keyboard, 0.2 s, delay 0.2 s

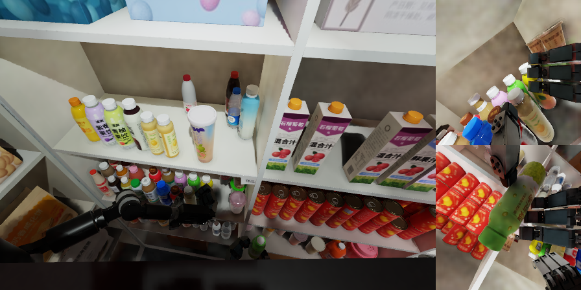R 163 875 215, 49 10 87, 87 6 -50, 27, tips -111 -60 135, -119 -122 126, -81 -124 123, -49 -130 117. L -126 782 413, -27 5 96, 96 3 27, 54, tips -110 61 134, -116 123 135, -92 142 135, -67 160 128. Base. Camera 951, 0 74 68, 100 0 0

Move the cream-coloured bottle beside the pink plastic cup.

R> x2 L> a2 f1 w7 x1
